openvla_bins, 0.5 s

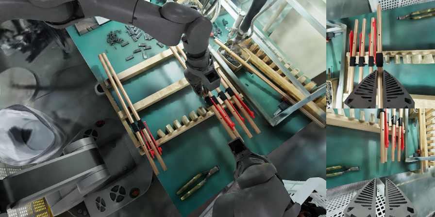R 283 180 655, 32 11 94, 82 -54 -21, 26. L 160 -63 789, 24 44 86, -86 50 -1, 16. Camera 850, 0 -29 -96

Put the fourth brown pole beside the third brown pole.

128 128 128 128 128 128 56 128 132 148 123 122 135 24
